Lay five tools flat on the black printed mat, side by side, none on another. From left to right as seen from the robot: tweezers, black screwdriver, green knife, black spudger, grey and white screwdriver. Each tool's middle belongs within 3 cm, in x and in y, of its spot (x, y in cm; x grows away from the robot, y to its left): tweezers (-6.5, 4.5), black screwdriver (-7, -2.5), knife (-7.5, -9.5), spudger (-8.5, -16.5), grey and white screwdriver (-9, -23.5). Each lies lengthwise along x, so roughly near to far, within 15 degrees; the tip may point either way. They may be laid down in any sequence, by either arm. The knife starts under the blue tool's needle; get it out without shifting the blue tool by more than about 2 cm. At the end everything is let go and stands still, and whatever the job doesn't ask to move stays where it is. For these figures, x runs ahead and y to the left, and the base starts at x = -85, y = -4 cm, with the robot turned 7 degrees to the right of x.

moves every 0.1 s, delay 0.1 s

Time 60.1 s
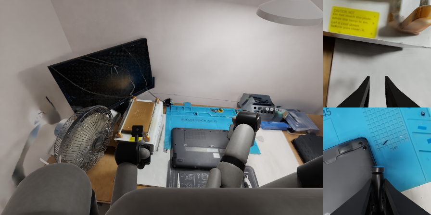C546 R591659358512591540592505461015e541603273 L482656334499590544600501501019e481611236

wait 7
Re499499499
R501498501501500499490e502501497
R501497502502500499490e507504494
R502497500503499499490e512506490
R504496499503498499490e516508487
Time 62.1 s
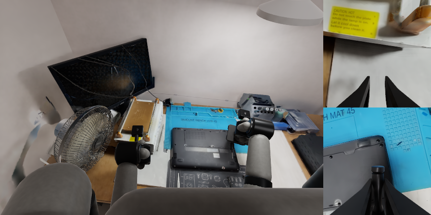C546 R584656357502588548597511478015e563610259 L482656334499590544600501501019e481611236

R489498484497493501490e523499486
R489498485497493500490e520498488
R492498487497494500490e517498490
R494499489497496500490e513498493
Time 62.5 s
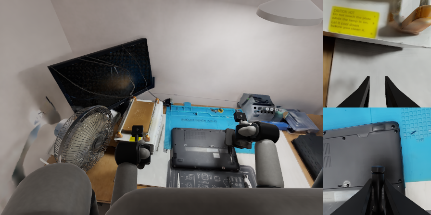C546 R579655351495589545598512487015e570610254 L482656334499590544600501501019e481611236

R497498493e508498495
R498498497e503499497
R500499498
hold
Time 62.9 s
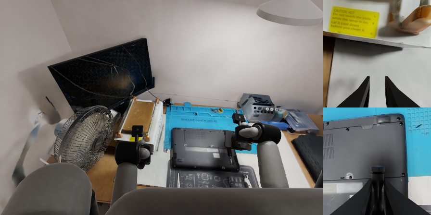C546 R579655350495590543599512488015e573610253 L482656334499590544600501501019e481611236

R500498499
R500498500
hold
hold
hold
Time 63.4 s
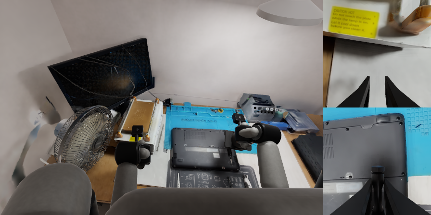C546 R579655349495590543599511488015e573610252 L482656334499590544600501501019e481611236

R495499496500498500490
R491498491
R479499480500497501490
R469501471500495502490
R458503462500493502490
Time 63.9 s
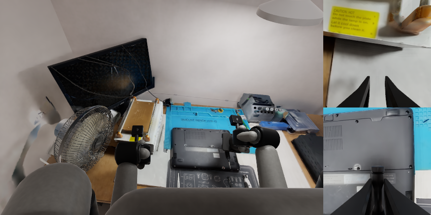C546 R570654343491589544599513494015e571610245 L482656334499590544600501501019e481611236

R457503457499494501490e479501458
R455503456500493502490e480498457
R454503456500493503490
R458509459500494502490
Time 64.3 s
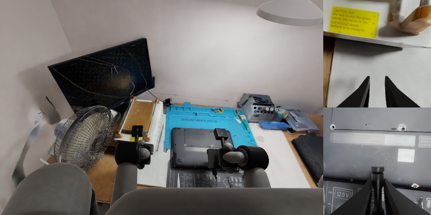C546 R550655326483589543599516505015e566610230 L482656334499590544600501501019e481611236

R465514463500495500490
R481521477
R493527490e494496489
R503524499e492499497
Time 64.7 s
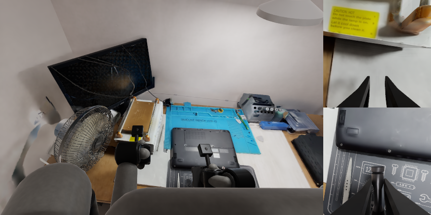C546 R541663316482589543598515510015e565608219 L482656334499590544600501501019e481611236

R499516499
R500509502
R501509502
R502505502
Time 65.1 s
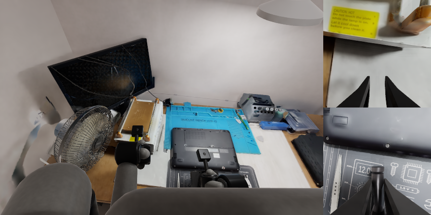C546 R539668315481589542598516510015e564607219 L482656334499590544600501501019e481611236

R503502502
R503500503
R503500503
R503500503
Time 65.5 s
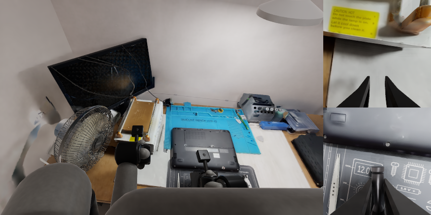C546 R540668315481589542598516510015e564608219 L482656334499590544600501501019e481611236

R501500502
hold
hold
hold
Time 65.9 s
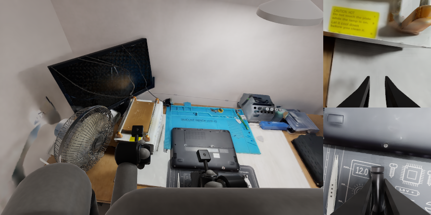C546 R540669315482589542598516510015e564608219 L482656334499590544600501501019e481611236

hold
hold
R500499500500500500514
R500499500500500500512
R500499500500500500510
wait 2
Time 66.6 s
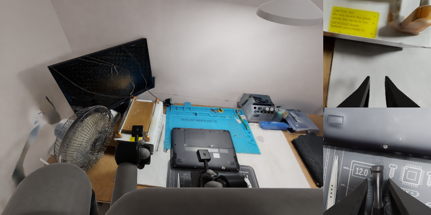C546 R540669315482589542598516510026e564608219 L482656334499590544600501501019e481611236

hold
R500491500
R501483500
R515475513
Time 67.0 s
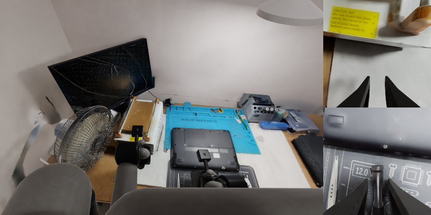C546 R541666316482589542598516510026e564608221 L482656334499590544600501501019e481611236

R528473525501500499500
R543478540505500498500
R545485545506499498500
R551494544505499497500
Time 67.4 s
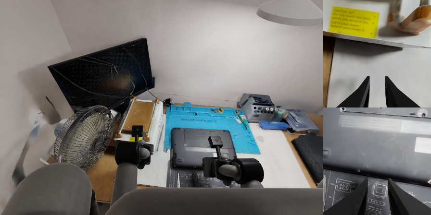C546 R557659330485587547599512509026e570609229 L482656334499590544600501501019e481611236

R548498544504498498500
R550497545504498497500
R550496546505499497500
R551496547505499497500
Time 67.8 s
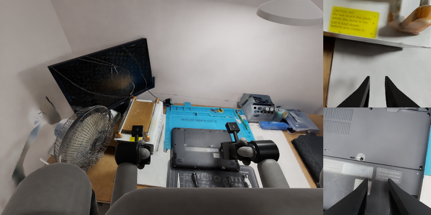C546 R578659348488585552599508511026e581608243 L482656334499590544600501501019e481611236

R551497545504499497500
R551495546504499497500
R552494547505499497500
R552496546505499497500
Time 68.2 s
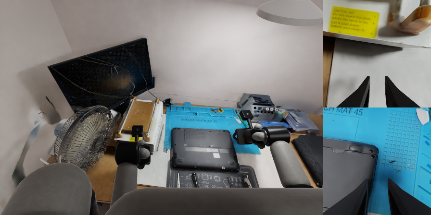C546 R599660367489582557599505512026e590602259 L482656334499590544600501501019e482611236

R553498545506499496500
R544503537504499497500
R534507529
R516509517
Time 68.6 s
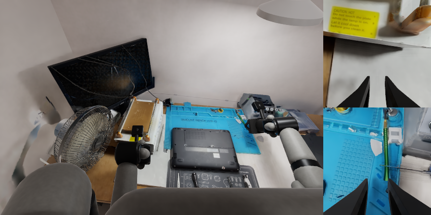C546 R617662380492579561599501513026e594595272 L482656334499590544600501501019e482611236

R499509509
R492507503
R495504499
hold
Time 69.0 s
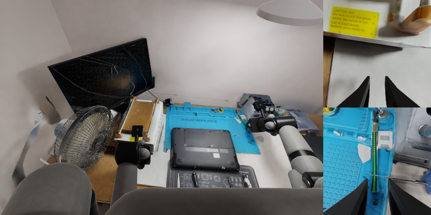C546 R619665383492579561599501513026e594591279 L482656334499590544600501501019e482611236

hold
hold
hold
hold
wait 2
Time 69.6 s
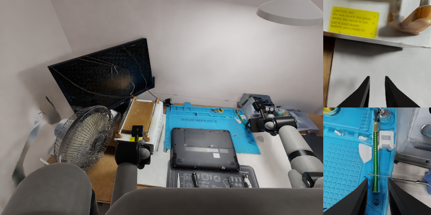C546 R619665383491579561599501513026e594591279 L482656334499590544600501501019e482611236

hold
R500502498
R499505498
R499506497
R499507497
R499508498
R499507499
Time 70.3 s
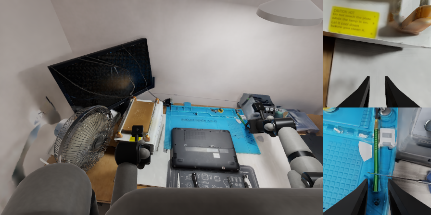C546 R619668382491579561599500513026e593591279 L482656334499590544600501501019e482611236

R499505501
R499502504
R499501503
R499501501
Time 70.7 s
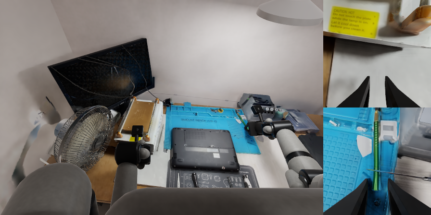C546 R619670382491579560599501513026e592591280 L482656334499590544600501501019e482611236

R499500501
R499501501
R499502501
R499503500
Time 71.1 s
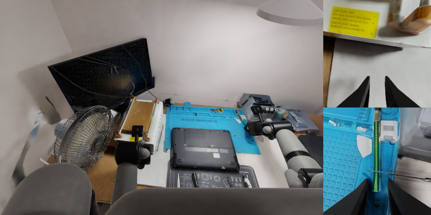C546 R619670382491579561599500514026e592591281 L482656334499590544600501501019e482611236

R500500500
R500500500
R500503499
hold
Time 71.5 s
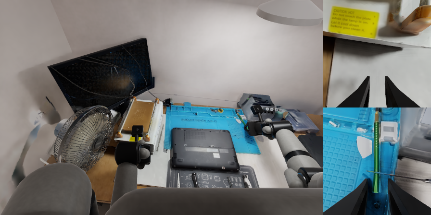C546 R619670383491579561599500514026e592591281 L482656334499590544600501501019e482611236

hold
hold
R499500500500500500474
R499499500500500500474
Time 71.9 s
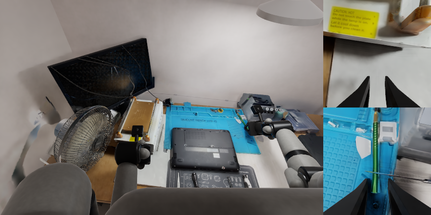C546 R619670383491579561599501514012e592590282 L482656334499590544600501501019e482611236

R500500499500500500489
R501500499500500500489
R501500499500500500489
hold
